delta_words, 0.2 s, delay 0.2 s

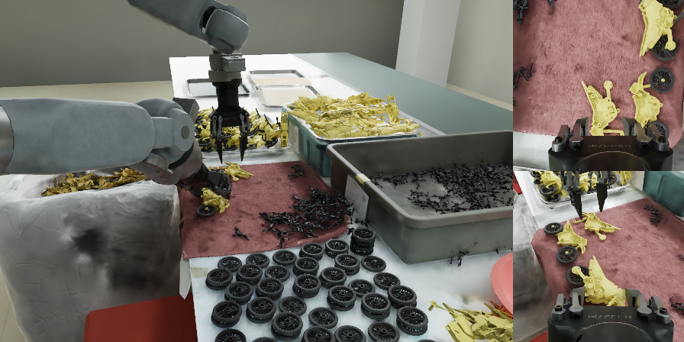R -85 389 785, 21 69 70, 96 1 -29, 57. L -59 382 965, 4 99 -12, -95 0 -32, 49. Camera 421, 0 39 92, 100 0 0

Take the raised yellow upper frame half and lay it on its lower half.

R right 1 down 4 near 1 tipaway 0 close 7 L down 3 tipaway 0 open 1
